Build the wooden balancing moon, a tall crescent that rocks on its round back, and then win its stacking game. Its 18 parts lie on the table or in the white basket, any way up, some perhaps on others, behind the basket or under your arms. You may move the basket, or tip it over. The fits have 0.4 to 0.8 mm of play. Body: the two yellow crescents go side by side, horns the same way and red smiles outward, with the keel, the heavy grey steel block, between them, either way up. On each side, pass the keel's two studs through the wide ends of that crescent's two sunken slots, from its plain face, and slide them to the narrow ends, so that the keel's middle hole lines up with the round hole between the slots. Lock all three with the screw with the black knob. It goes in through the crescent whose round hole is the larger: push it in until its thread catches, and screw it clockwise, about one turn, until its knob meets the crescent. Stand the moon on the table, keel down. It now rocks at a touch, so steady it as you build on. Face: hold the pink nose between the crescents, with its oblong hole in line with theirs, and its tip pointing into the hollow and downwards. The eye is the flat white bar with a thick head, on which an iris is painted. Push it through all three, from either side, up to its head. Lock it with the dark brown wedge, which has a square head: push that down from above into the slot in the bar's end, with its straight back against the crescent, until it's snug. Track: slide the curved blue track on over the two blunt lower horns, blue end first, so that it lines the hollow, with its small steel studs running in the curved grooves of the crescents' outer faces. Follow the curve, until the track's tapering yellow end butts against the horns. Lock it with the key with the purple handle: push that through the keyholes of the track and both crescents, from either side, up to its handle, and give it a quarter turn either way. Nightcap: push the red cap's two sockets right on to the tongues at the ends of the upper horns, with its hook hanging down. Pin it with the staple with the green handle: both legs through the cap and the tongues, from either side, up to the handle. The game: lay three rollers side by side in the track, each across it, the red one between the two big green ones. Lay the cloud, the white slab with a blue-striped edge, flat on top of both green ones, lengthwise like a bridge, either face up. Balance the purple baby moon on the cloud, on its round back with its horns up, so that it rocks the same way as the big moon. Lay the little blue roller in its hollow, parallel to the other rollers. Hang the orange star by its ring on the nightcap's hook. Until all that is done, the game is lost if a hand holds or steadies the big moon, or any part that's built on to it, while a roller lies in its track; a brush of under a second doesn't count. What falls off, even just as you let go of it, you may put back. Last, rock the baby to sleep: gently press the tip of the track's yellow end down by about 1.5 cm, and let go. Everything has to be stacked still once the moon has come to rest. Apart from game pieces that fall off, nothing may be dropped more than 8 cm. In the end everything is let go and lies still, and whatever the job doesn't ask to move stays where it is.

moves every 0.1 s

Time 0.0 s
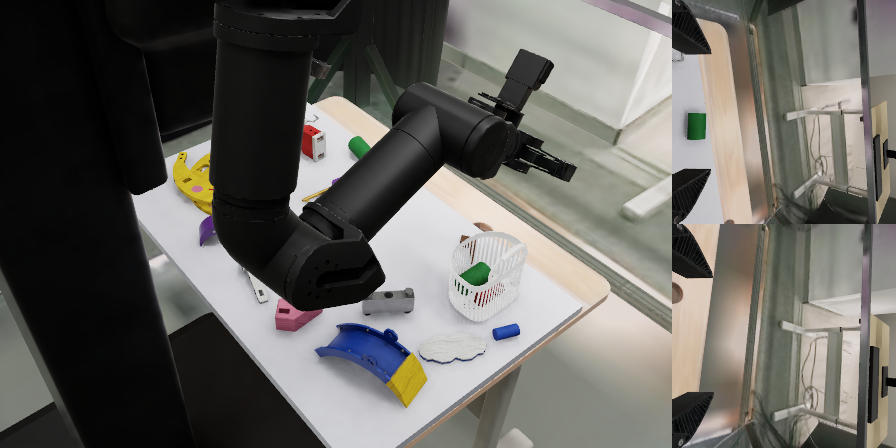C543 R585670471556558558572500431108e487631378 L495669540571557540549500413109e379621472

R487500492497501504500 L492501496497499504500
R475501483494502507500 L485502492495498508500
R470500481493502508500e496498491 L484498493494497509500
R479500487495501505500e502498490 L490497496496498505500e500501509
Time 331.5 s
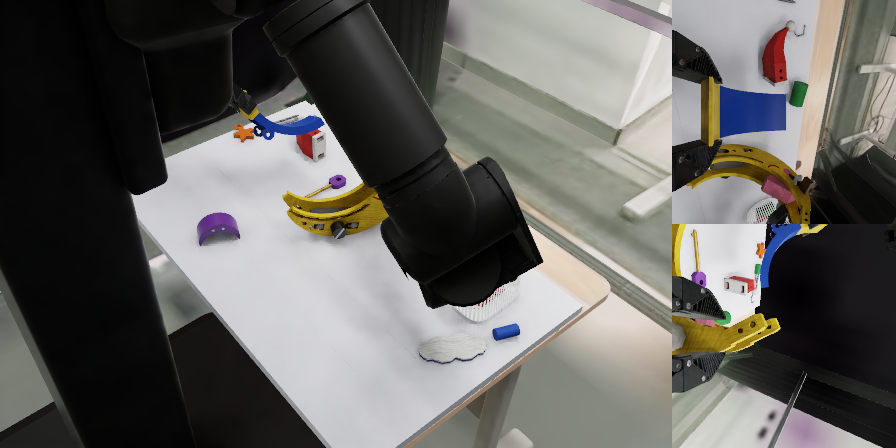C543 R528682493481516597592470523034e529618373 L461684522571570496540455420061e352591495

R496498498501500497490
R494497498501500496490
R494498498501500496490
R494497497501500496490
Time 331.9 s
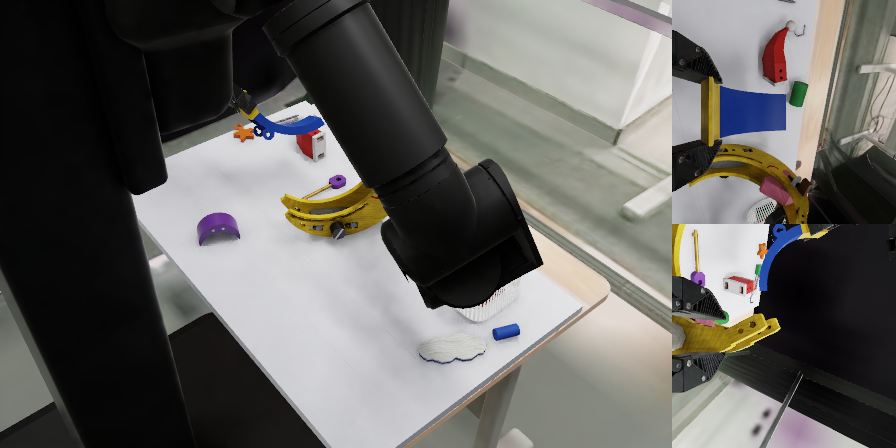C543 R526681492482516597591464523034e529618372 L461684522571570496540455420061e352591495

R495498497501500497490
R498499498
hold
hold
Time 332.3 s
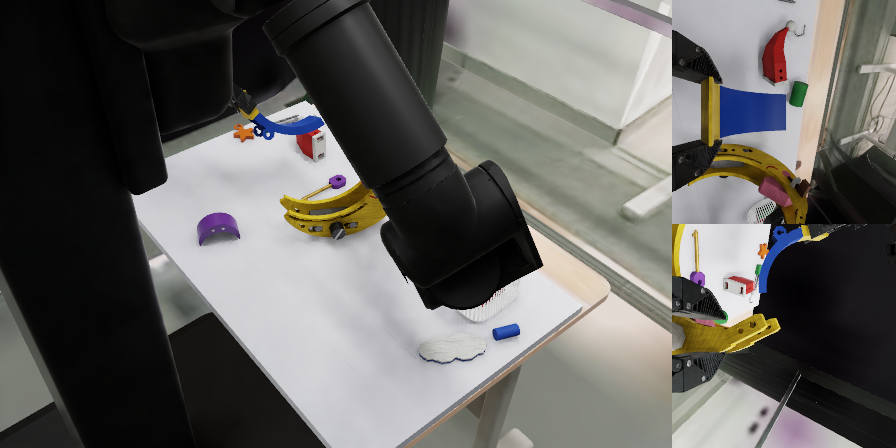C543 R525680492482515597590462523034e528617371 L461684522571570496540455420061e353591496

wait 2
L503492491500503508490
L506483482500506515490
L514474479500508515490
L513475479501508516490
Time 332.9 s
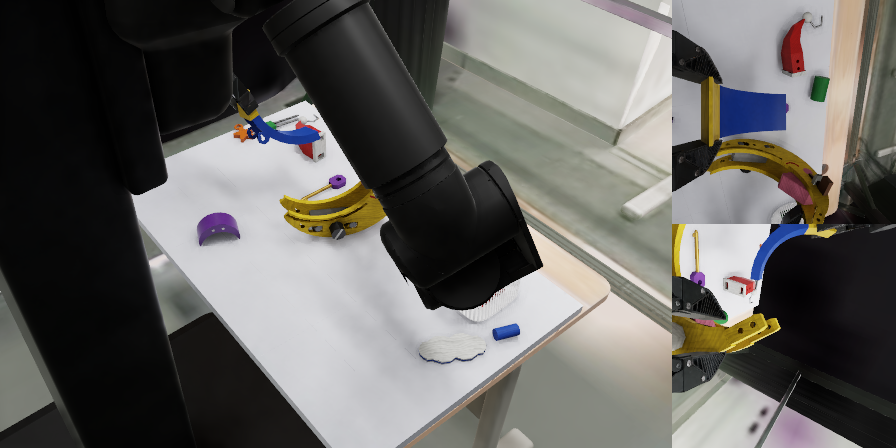C543 R525680492482515597590462523034e528617371 L462679514553584491544463418061e356592505

L514475480501509516490
L514476480501509515490
L514481482501508515490
L512485480500508517490
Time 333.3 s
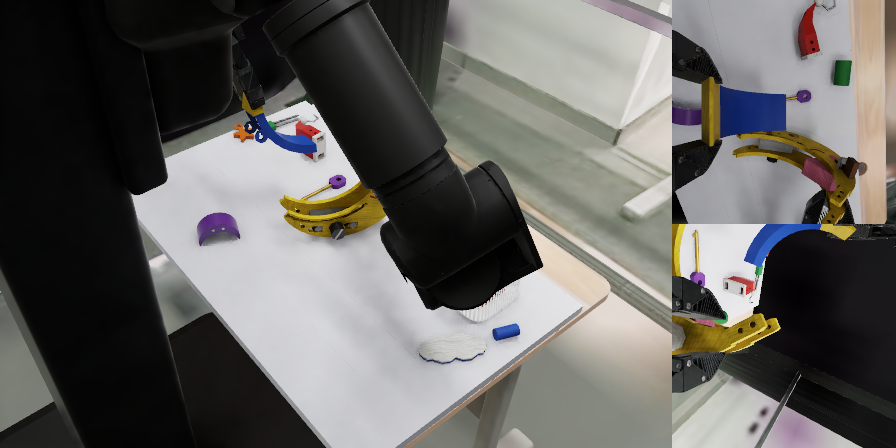C543 R525680492482515597590462523034e528617371 L465670505529595487543475414061e371598523

L512489480500508517490
L513491480500509516490
L514494478500508516490
L514497477500508516490e568489541
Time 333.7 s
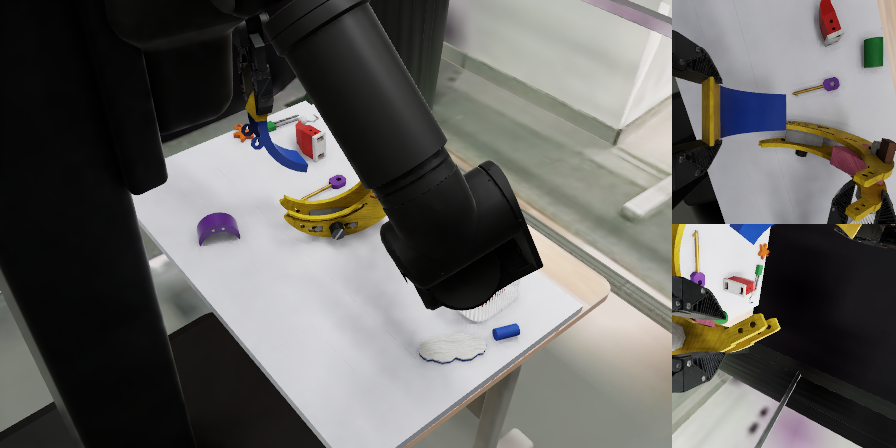C543 R525680492482515597590462523034e528617371 L469667496503599484540484410061e395603537

L511501479501509517490
L509503483502509518490e582469536
L509504485502508518490e580474523
L509505490503507514490
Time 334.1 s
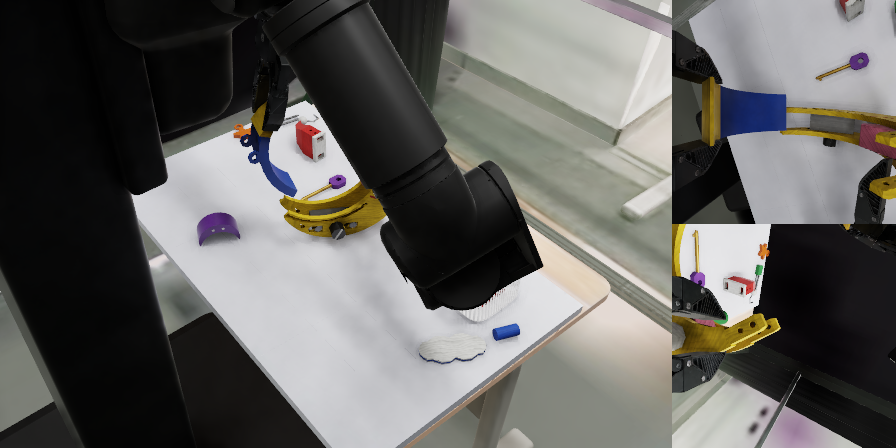C543 R525680492482515597590462523034e528617371 L471668487480597483534491406061e421595548

L507505492502506511490
L504502495501503506490e531487502
L504502497501502504490
L503502496501503506490
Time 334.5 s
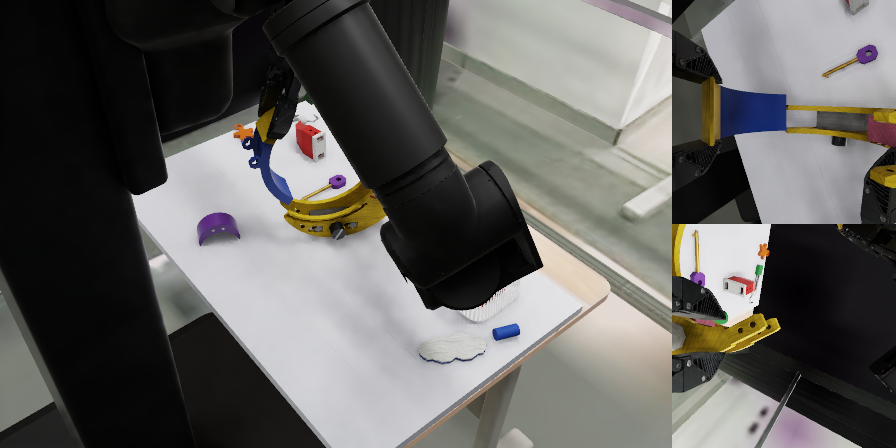C543 R525680492482515597590462523034e528617371 L473669485467593487529497404061e436591548

L503502493500503506490e528492496
L504502493500502505490e528487498
L504501497501503505490
L503502495501503505490
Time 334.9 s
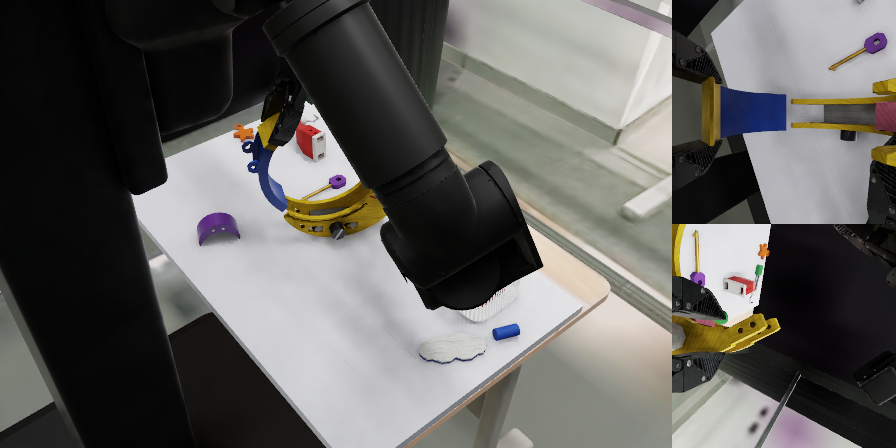C543 R525680492482515597590462523034e528617371 L474670482459591488526499403061e445589546

L503502496501502504490e521488496
L502501498e515487499
L502500504
hold
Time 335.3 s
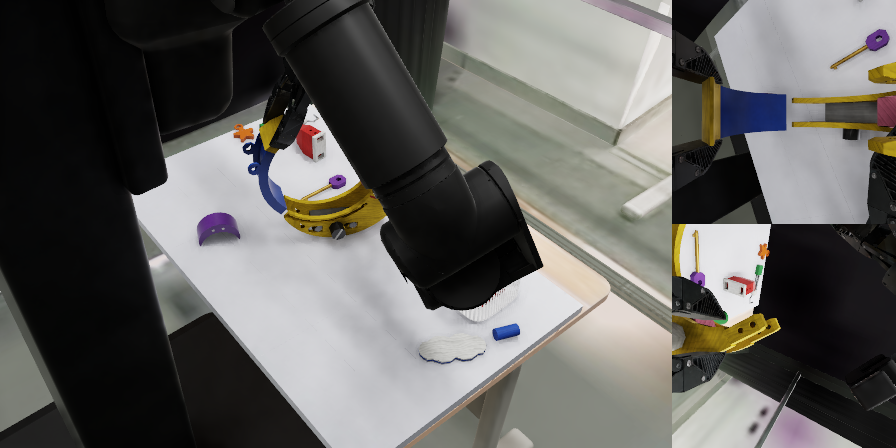C543 R525680492482515597590462523034e528617371 L475670481457590489525500403061e450586545

hold
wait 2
L501502500
L503505501
L504506501e511489499
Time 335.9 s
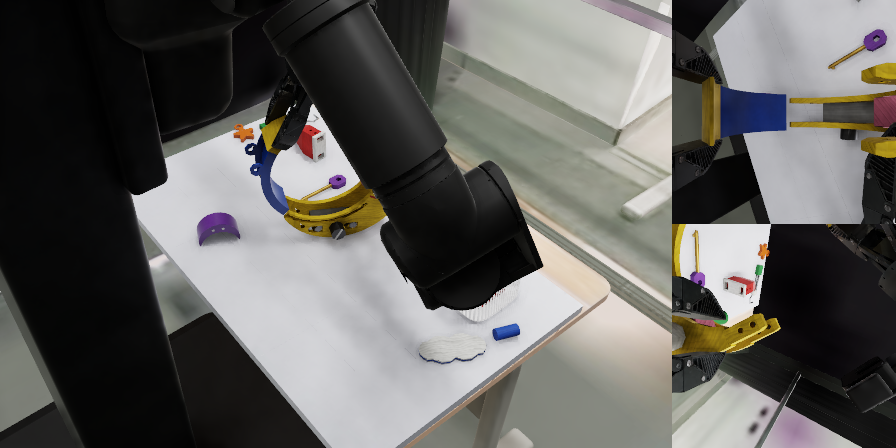C543 R525680492482515597590462523034e528617371 L476671481457589488525500403061e451586545

L503507501499501499490e514485499
L502503505
L500502504
hold
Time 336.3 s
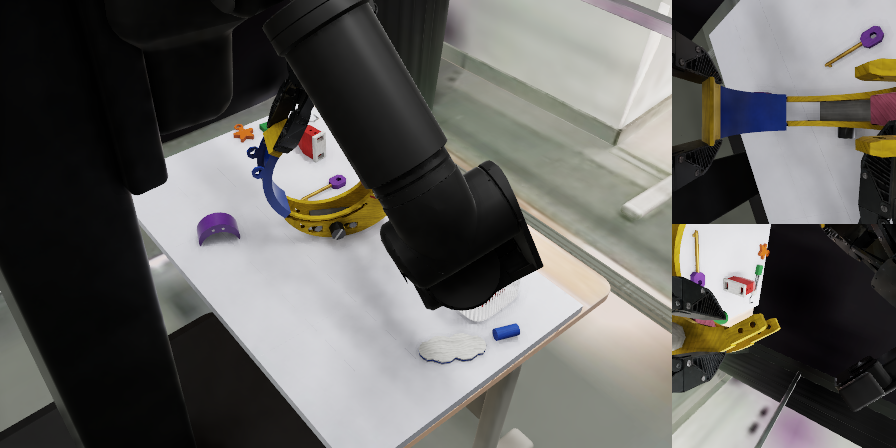C543 R525680492482515597590462523034e528617371 L476672481457590488524499403061e454582545

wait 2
L500500501
L500500501
Le506492500
Le506492500
L501500502
hold
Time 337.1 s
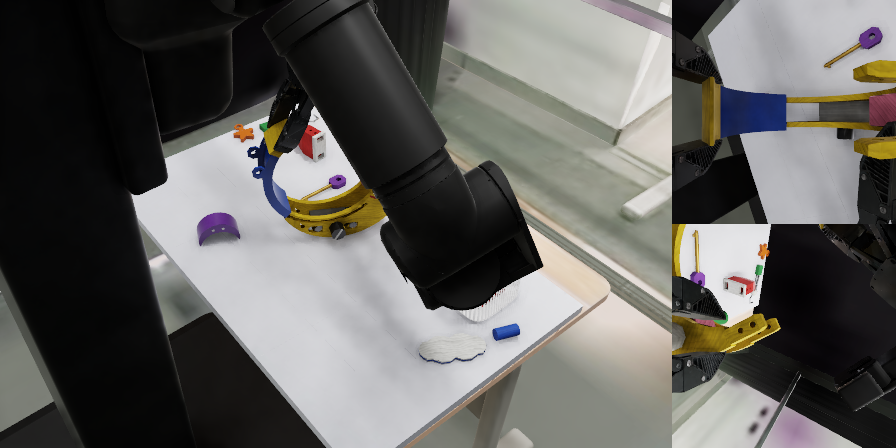C543 R525680492482515597590462523034e528617371 L476673482458590489524499403061e455580545

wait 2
L498502499501499498490
L496504498502499494490
L494505498502500493490
L493505498501501494490e493494506
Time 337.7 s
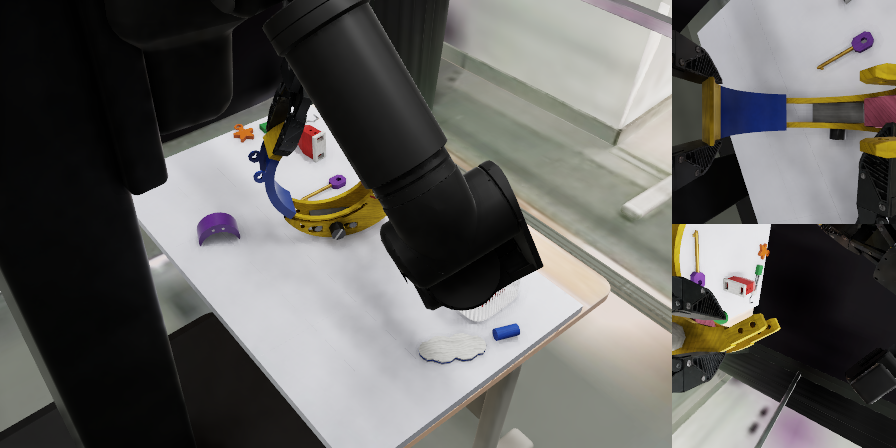C543 R525680492482515597590462523034e528617371 L476675481465593491525500403061e452580547

L495503499500500496490e498493503
L498499500
hold
hold
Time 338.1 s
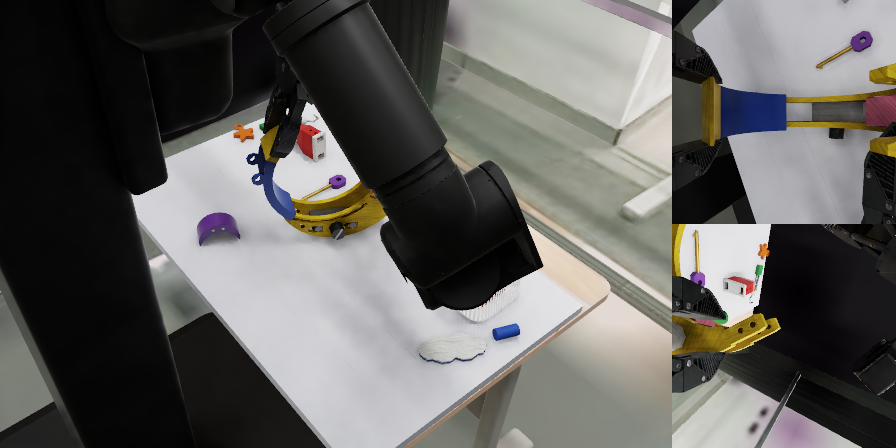C543 R525680492482515597590462523034e528617371 L475675481467594491525499403061e452578548

hold
L498503499501500497490
L497506499502500494490
L495507499502500493490
L495507499502500493490
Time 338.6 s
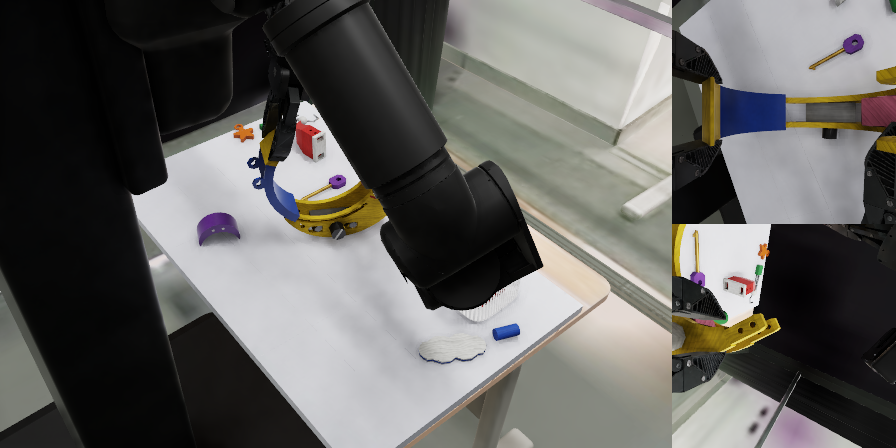C543 R525680492482515597590462523034e528617371 L474677481476597494525500403061e449579549

L496506498501500495490
L496506498501500495490e495498503
L496506499502500493490e494498503
L495505499501500494490
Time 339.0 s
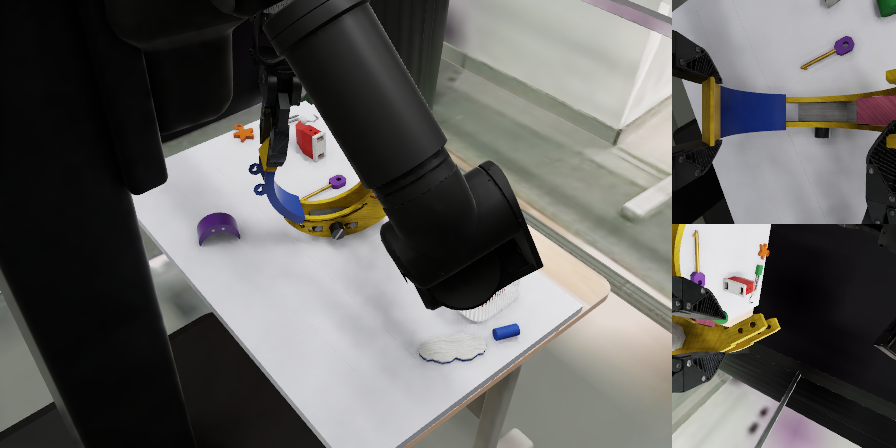C543 R525680492482515597590462523034e528617371 L474680481485599496525500403061e446579550

L496502499
L497501500
hold
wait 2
L497507499502500493490
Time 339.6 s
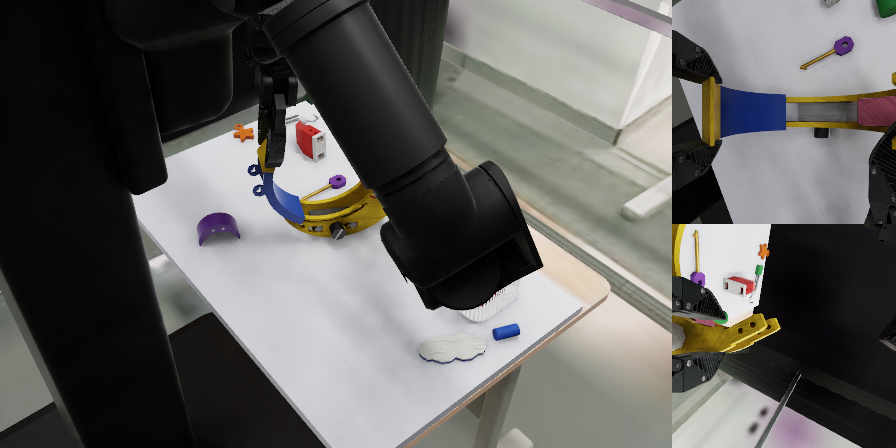C543 R525680492482515597590462523034e528617371 L473680481489599497525500403061e444580550

L496513499504500485490
L492515497504500483490
L492516497504500483490
L494516497503499485490
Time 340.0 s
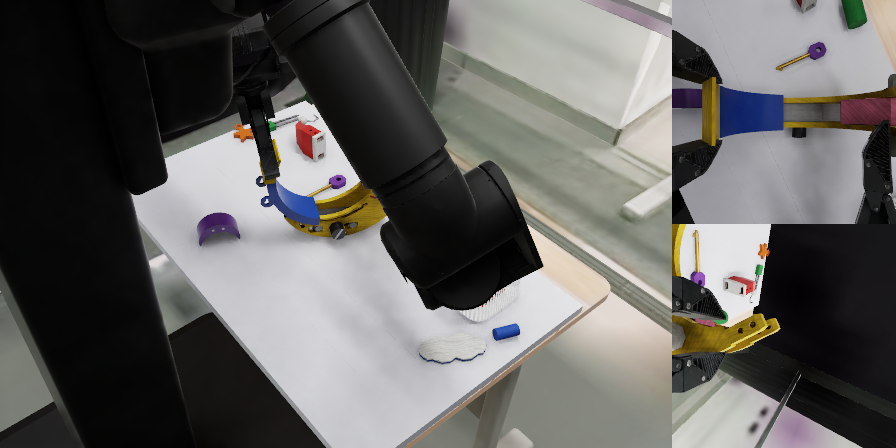C543 R525680492482515597590462523034e528617371 L473686481515599504524500403061e434587551

L494514497502499488490
L494512498502500491490
L497508499501500495490
L499507500501500496490
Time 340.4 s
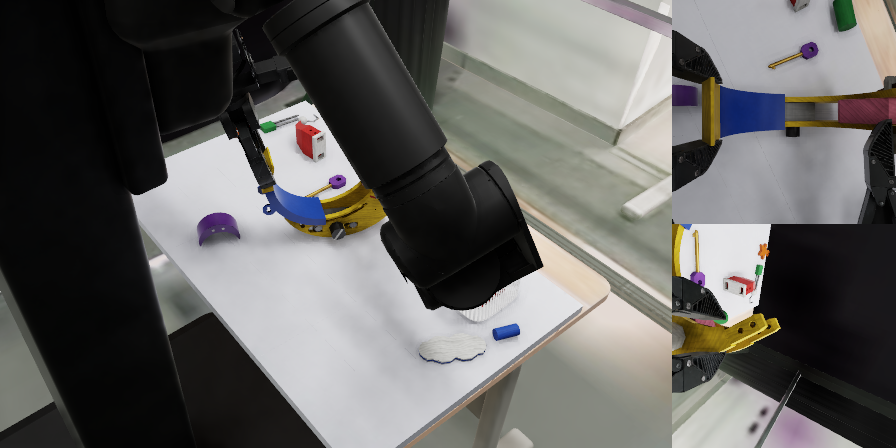C543 R525680492482515597590462523034e528617371 L472690480527596506524499403061e429592549

L501508500502500494490
L501509500502499492490
L501508500502499492490
L501508501502500493490
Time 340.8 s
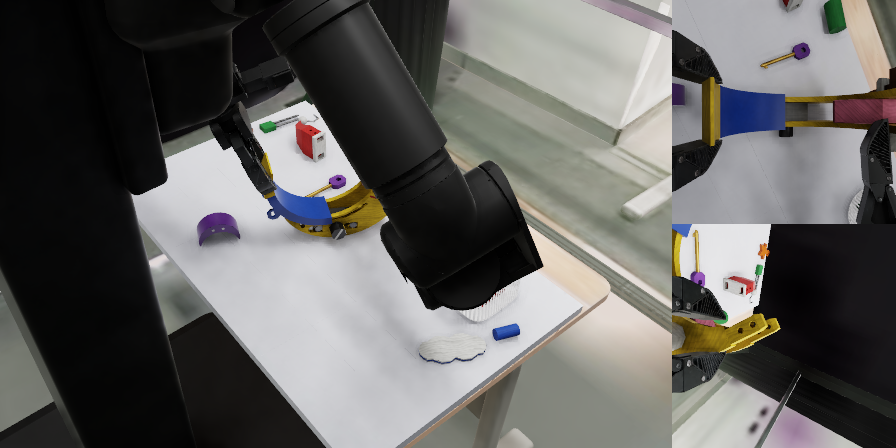C543 R525680492482515597590462523034e528617371 L472693480537592509524500403061e426596548

L500505501501500496490
L500502500
hold
hold
L502507501502500493490
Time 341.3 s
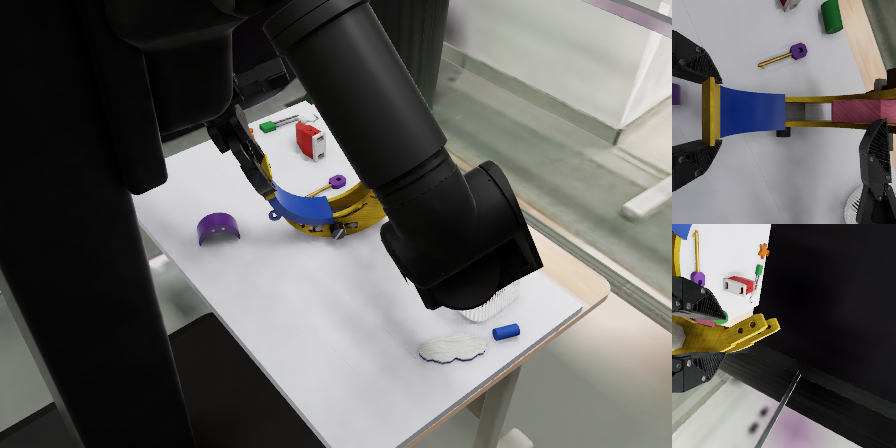C543 R525680492482515597590462523034e528617371 L473694480541591510524500403061e424598546

L504513502504500485490
L505516502504500483490
L505517502504500483490
L506516501504500484490
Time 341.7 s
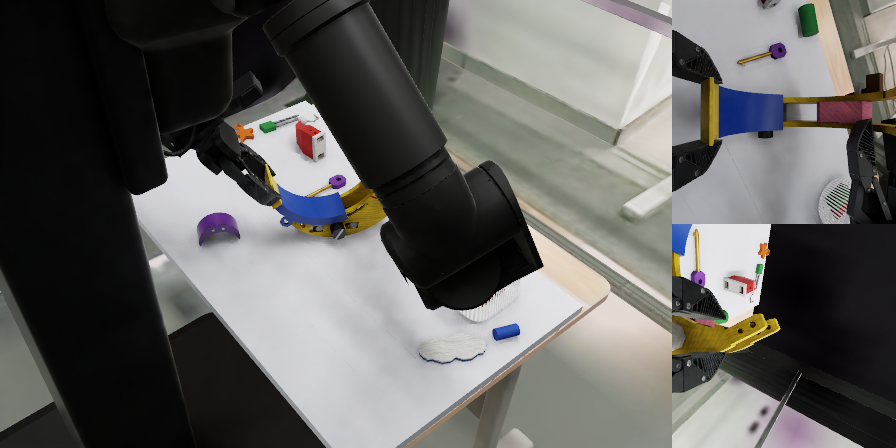C543 R525680492482515597590462522034e528617371 L475699481562577515524499403061e418606541

L505514501503500487490e484520482
L504511501503500490490e485516484
L502506500502500495490
L503505500501500495490
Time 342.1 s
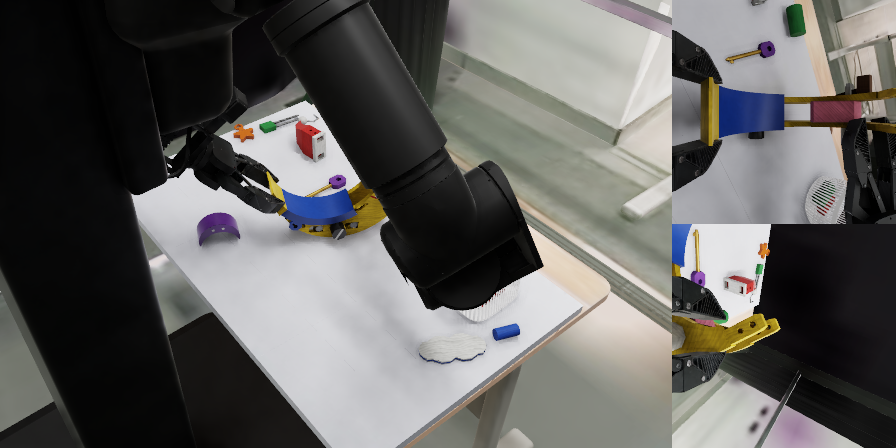C543 R525680492482515597590462522034e528617371 L477702482572568517524500403061e414611535

L505506501501500493490
L504507501502500493490
L505506501502500493490
L505506501502500493490
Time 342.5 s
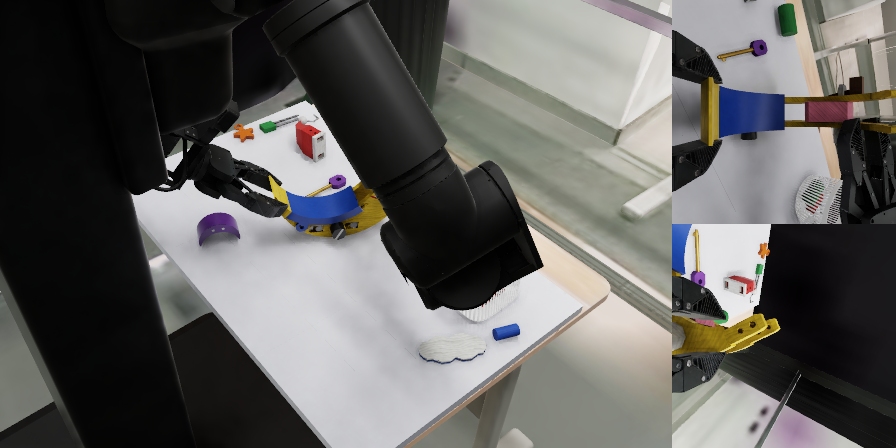C543 R525680492482515597590462522034e528617371 L478705482578559518523499403061e413615532

L503504500501499496490
L502502500
L502501500
L502500500
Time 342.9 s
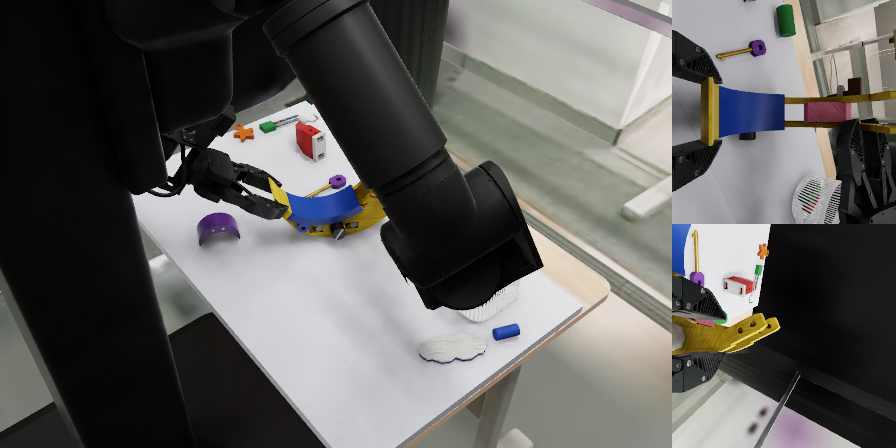C543 R525680492482515597590462523034e528617371 L478705482579558519524499403061e413616530

L502500500
L502501500
L502501500
L502500500
L502500500
L502501500
L502501500
L502500500
L502500500
L501500500
L500500500
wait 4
L500500500501501500519
L500500500500501500519
L500500500500500500516
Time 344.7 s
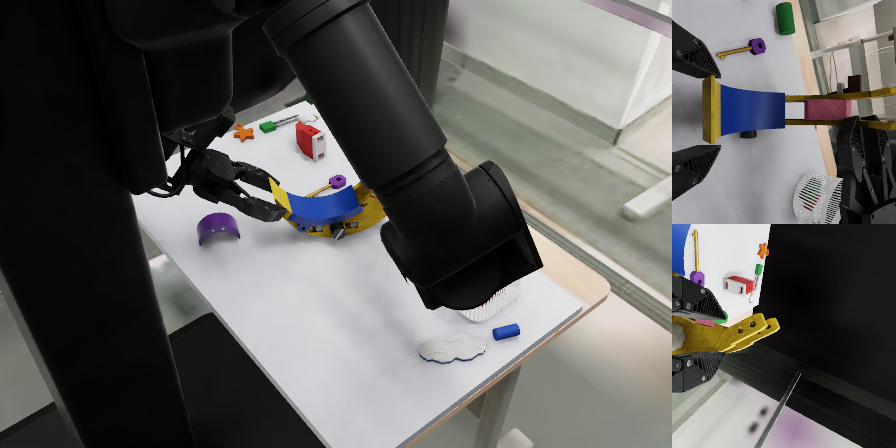C543 R525680492482515597590462523034e528617371 L478705482580557519523499403074e413616530

L501500502500499500507
hold
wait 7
L495493499
L490485497
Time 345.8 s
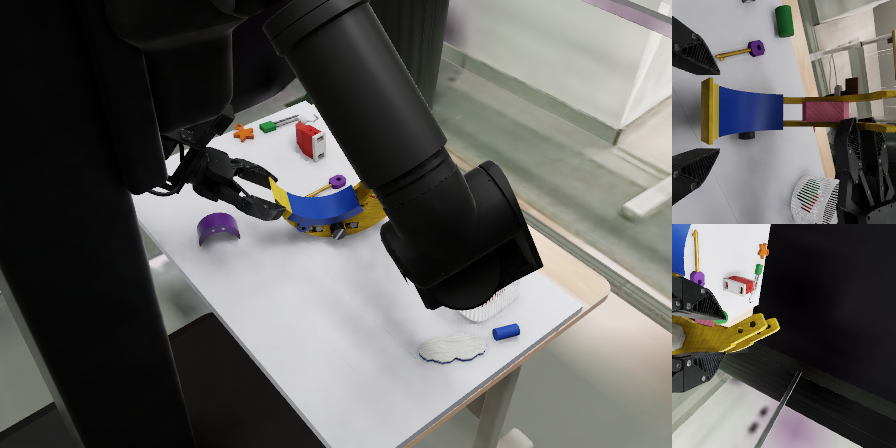C543 R525680492482515597590462523034e528617371 L477703482580557520524499403078e412616530

L480475495
L474467495
L483480497e477488508
L495494499e485495502
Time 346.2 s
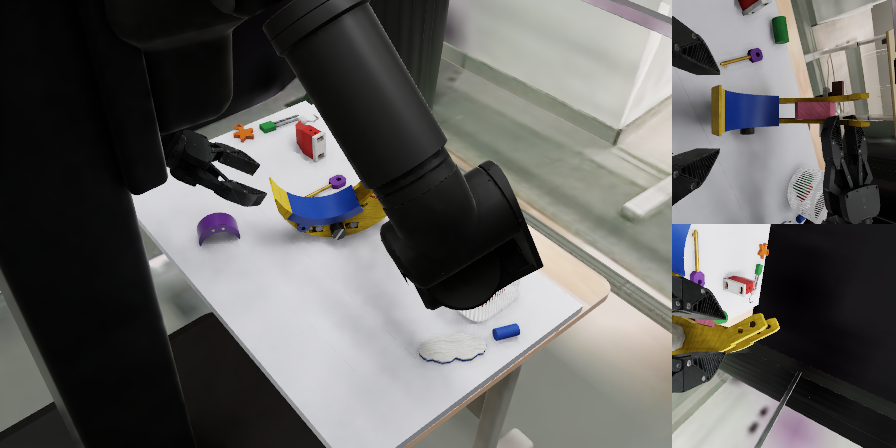C543 R525680492482515597590462523034e528617371 L471694480580557519524499403078e406611534

L499499501
hold
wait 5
L502498514501506503500
L505496529502512505500
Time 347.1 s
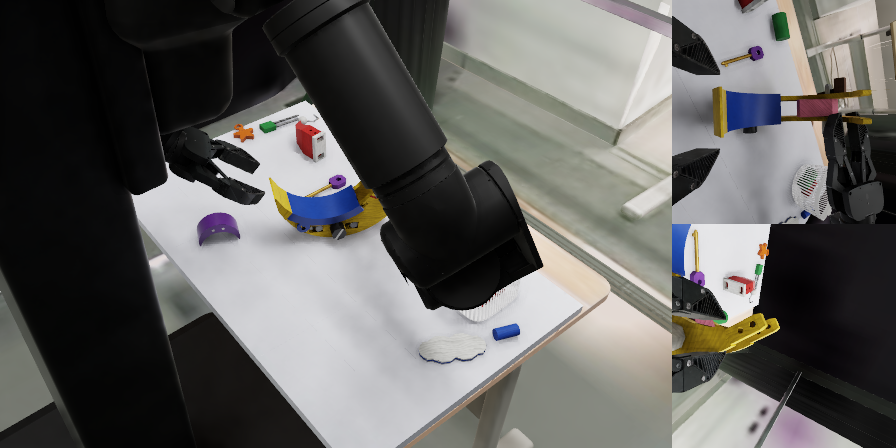C543 R525680492482515597590462523034e528617371 L470694482579560514517500402078e405607537

L507495533503510503500
L509494531502510503500
L508495533502513505500
L509494533503510503500e485465515
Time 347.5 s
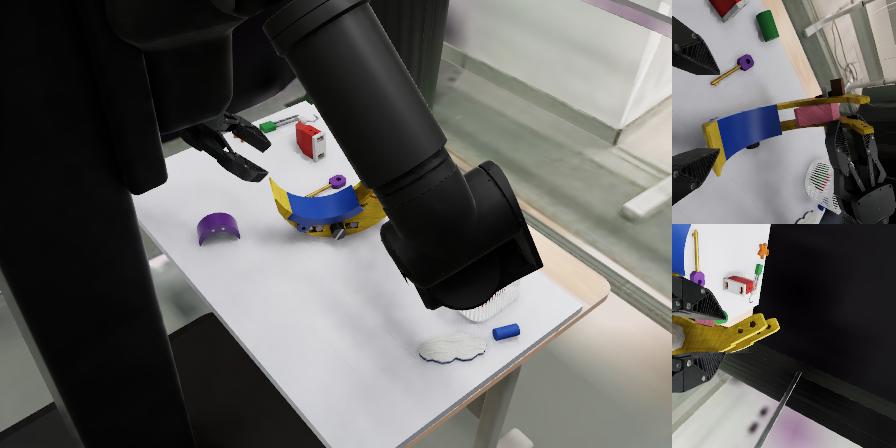C543 R525680492482515597590462523034e528617371 L473693494576565502500503400078e401592547

L509494533503510503500e482468510
L509495535502512505500
L510495534503509503500
L511496532503509502500
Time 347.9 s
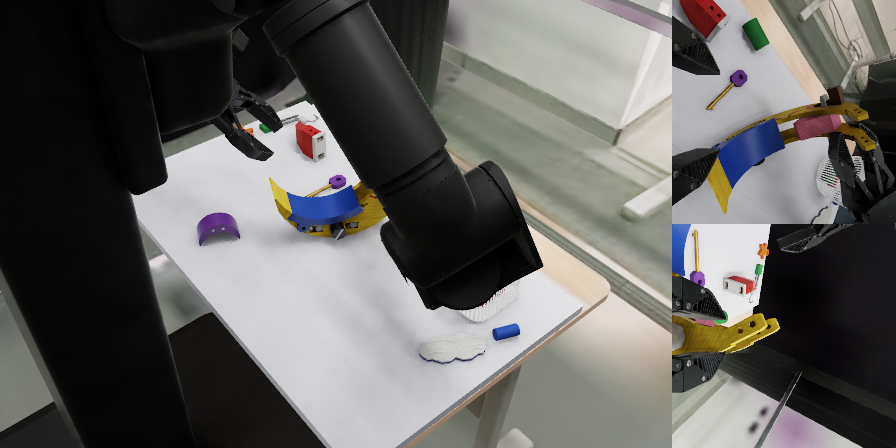C543 R525680492482515597590462523034e528617371 L475692505572569491483504402078e395580550

L508500533502512505500
L508499534503509504500
L509501535503510503510
L508505535502513504510
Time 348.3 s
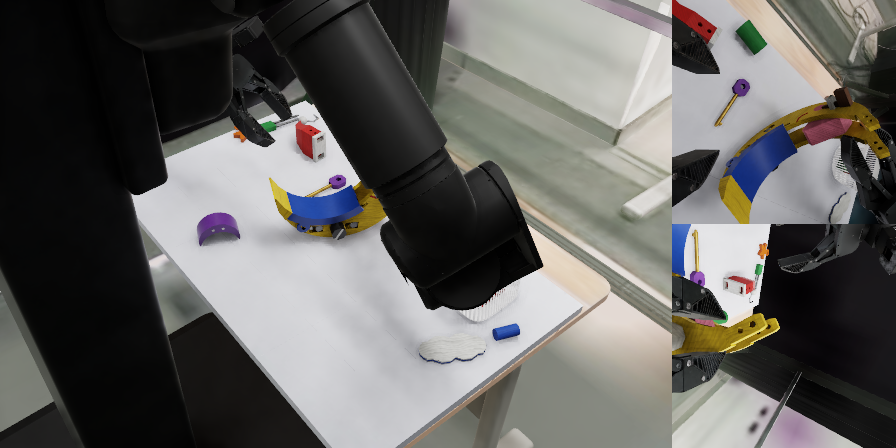C543 R525680492482515597590462523034e528617371 L477693516564574480466503406082e394575552

L509504535503509503508
L510505533503510503513e507499503
L509509533502513504511e512502504
L509508532503510503508
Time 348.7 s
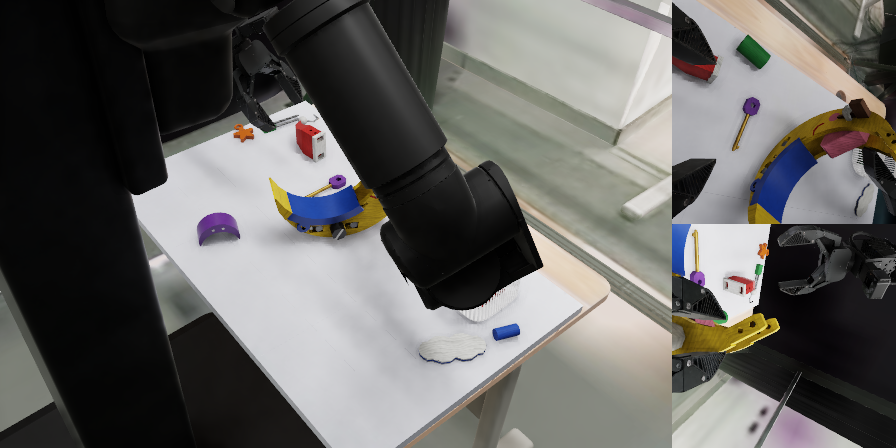C543 R525680492482515597590462523034e528617371 L479696529556578472451504413096e398574553

L508509530503510504512
L508510530502511504510
L510508531503510503508
L505505518502506502500
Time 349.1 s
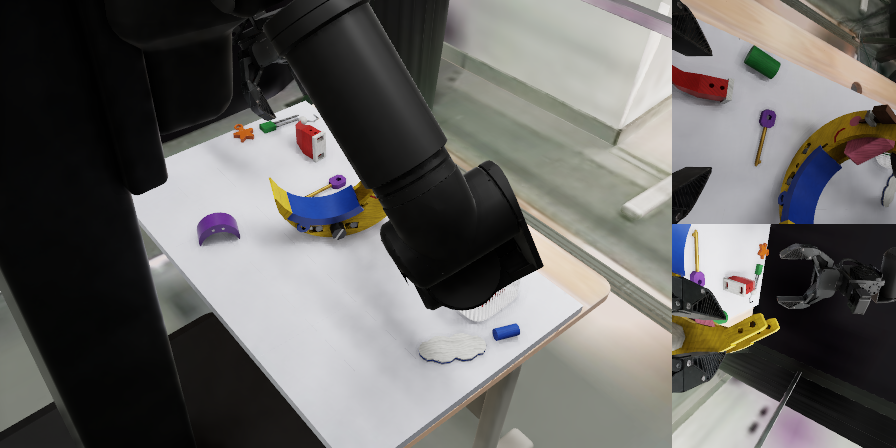C543 R525680492482515597590462523034e528617371 L481699539547582467439502421107e406575555

L505503514501505501500
L505504514501506502500
L505505515501505502500
L504504511501504501500
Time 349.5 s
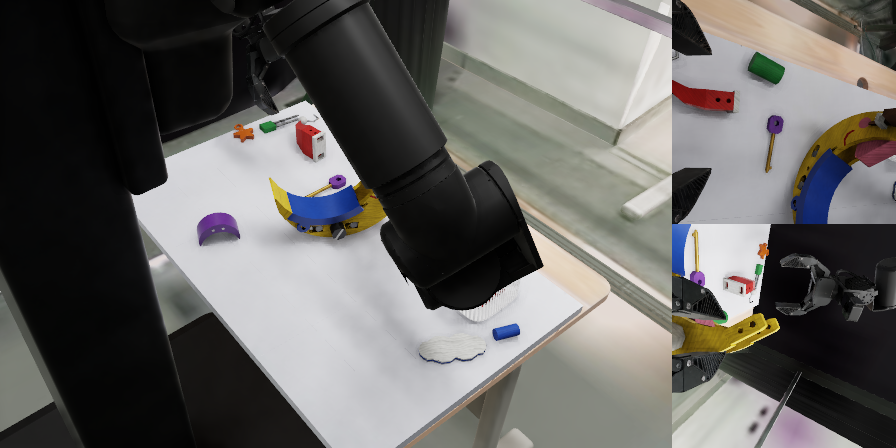C543 R525680492482515597590462523034e528617371 L483701544542583464433502425107e410576555

L502504510501503501500
L502503507500503501500
L502503507500503501500
L502503507501503501500
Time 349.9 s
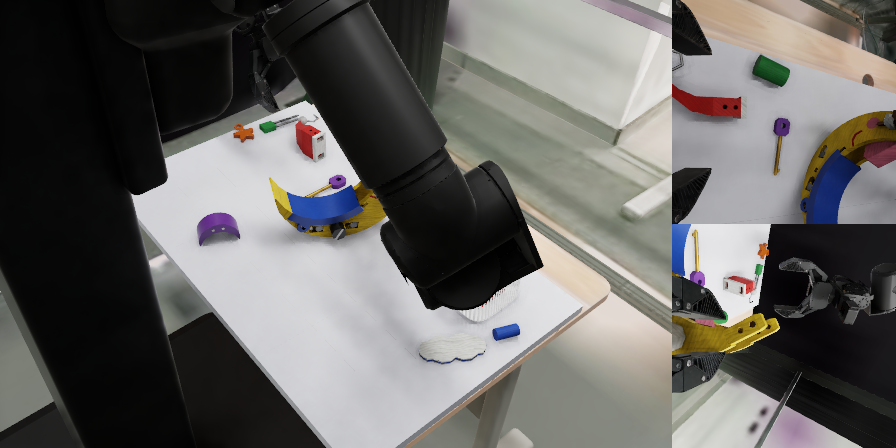C543 R525680492482515597590462523034e528617371 L483702547540584463430501428107e413578555

L503502507501503501500
L503501504
L502501502
hold
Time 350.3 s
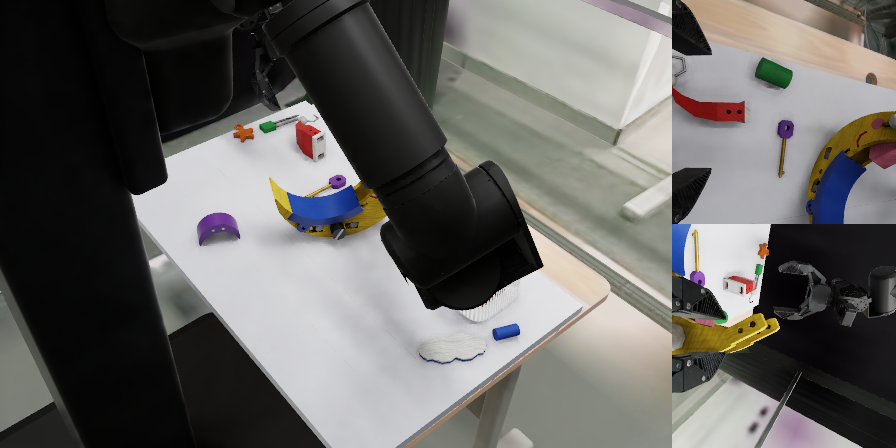C543 R525680492482515597590462523034e528617371 L483703549538585463429501430107e415578555

hold
hold
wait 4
L501504499500500500475
L502509498500500501475
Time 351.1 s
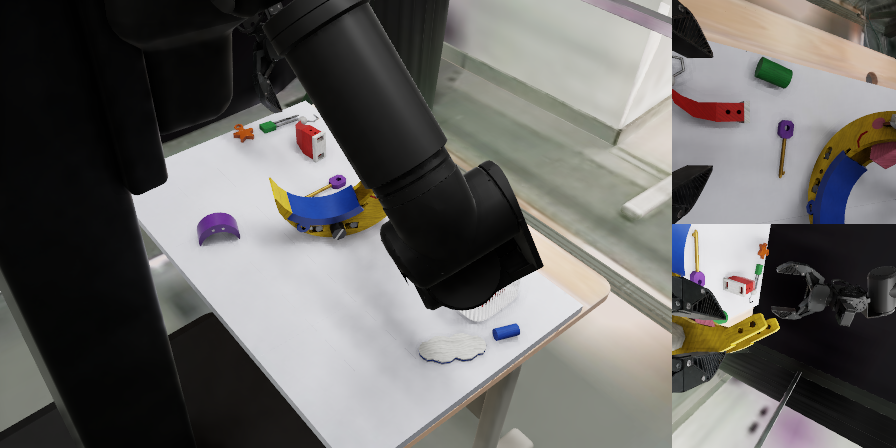C543 R525680492482515597590462523034e528617371 L484704548538585462429501430098e416579555

L503512497500500501460
L503512497500500500465
L502512497500500500464
L502513497500499501477
